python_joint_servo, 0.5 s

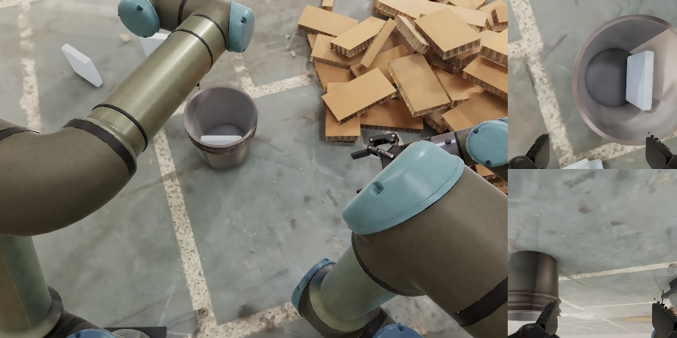R joints 43 -86 121 -77 -55 -153, 380 -247 202, 0 84 -54, -100 0 0, 87. L joints 66 -66 78 -100 -91 246, 639 115 251, -6 1 -100, -100 0 6, 88. Camera -4 -18 1017, 44 0 -90, -1 -100 0
right.servo_j([0.747, -1.501, 2.121, -1.342, -0.956, -2.666])
right.gripper.move(0.087)
left.servo_j([1.148, -1.147, 1.366, -1.742, -1.585, 4.302])
left.gripper.move(0.088)

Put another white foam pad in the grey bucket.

left.servo_j([1.257, -0.853, 0.968, -1.658, -1.580, 4.468])
left.gripper.move(0.087)
